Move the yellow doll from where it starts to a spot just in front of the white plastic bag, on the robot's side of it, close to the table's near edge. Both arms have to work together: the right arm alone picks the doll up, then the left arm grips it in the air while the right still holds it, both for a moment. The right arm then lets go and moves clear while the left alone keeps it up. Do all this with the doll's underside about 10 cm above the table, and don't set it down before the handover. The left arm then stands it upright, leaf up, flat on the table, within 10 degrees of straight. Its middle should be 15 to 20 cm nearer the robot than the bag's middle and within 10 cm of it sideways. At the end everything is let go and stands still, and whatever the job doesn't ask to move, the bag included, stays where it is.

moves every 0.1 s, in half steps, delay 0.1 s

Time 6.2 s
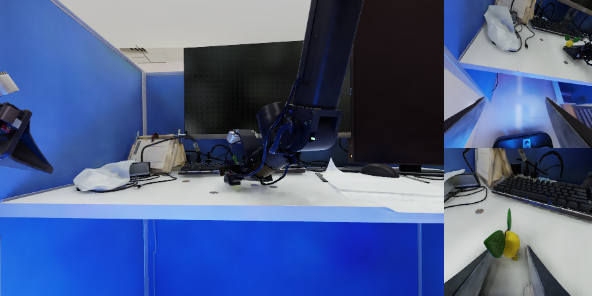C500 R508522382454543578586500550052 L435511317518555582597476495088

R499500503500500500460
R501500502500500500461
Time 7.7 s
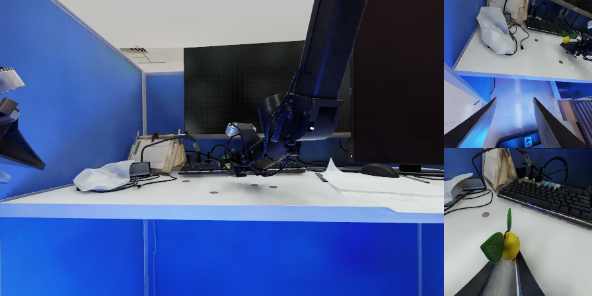C500 R507517382448544574582501557017 L436508320527554580596476484053

R486454483500462500490 L538438542519546499500
R482456476500460500490 L541442543521546498500
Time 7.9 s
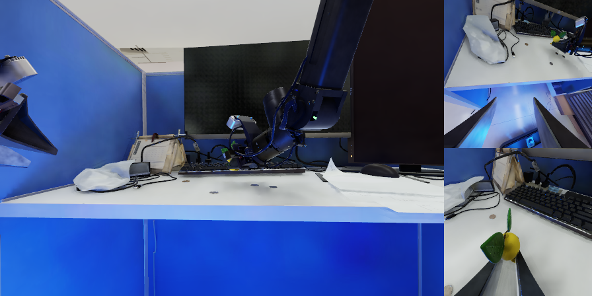C500 R507513381441544568576501566017 L438503324538551577593476471053

R482456473500460500490 L541444543521546498500
R482460469502462499490 L541446543521546498500
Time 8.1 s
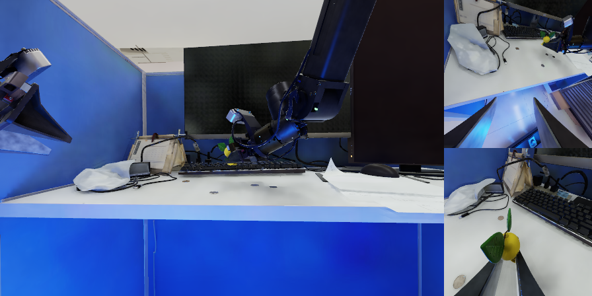C500 R506509379433544560567501574017 L442500328548548573588477458053

R479462466502462499490 L543446543521546498500
R477466462500460500490 L547452541519546497500
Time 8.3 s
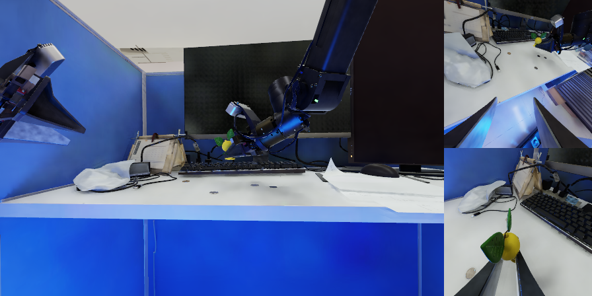C500 R504506377427544552559501581017 L445496332558545568581478446053

R476468461500460500490 L548456540518546498500
R477474458500460500490 L549460537518546498500
